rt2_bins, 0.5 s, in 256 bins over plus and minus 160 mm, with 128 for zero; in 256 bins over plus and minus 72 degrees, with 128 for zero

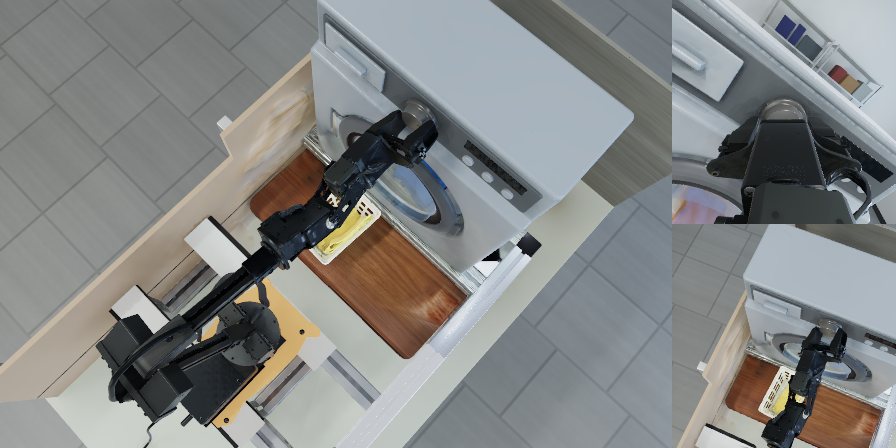R 331 -3 425, 100 1 -1, 1 -79 61, 46. Camera 55 -136 1061, 18 17 -97, 69 -72 0

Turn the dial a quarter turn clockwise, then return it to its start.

0 128 127 128 189 129 129 86
